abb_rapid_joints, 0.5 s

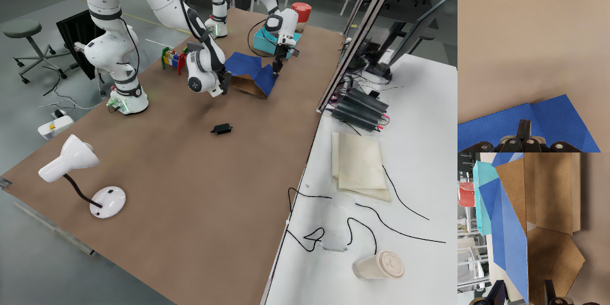R joints -2 14 23 -143 96 124 -64, 387 -170 136, -1 92 -40, -1 -40 -92, 40. L joints -30 49 -7 -77 -29 145 -2, 650 8 113, 10 -52 -85, -17 -85 50, 0. Camera 844 -1147 858, -21 55 -81, 90 44 6
T_ROB_R: MoveAbsJ [-2.1,14.1,23.0,-143.2,96.0,124.0,-64.2], vmax, fine, tool0;
T_ROB_R: g_MoveTo 40.1;
T_ROB_L: MoveAbsJ [-29.8,49.3,-7.1,-77.0,-29.4,145.0,-2.3], vmax, fine, tool0;
T_ROB_L: g_MoveTo 0.0;

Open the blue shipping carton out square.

T_ROB_R: MoveAbsJ [0.2,19.6,24.4,-139.7,100.4,126.1,-67.7], vmax, fine, tool0;
T_ROB_R: g_MoveTo 39.9;
T_ROB_L: MoveAbsJ [-30.7,57.9,-4.0,-62.6,-28.4,136.9,-14.0], vmax, fine, tool0;
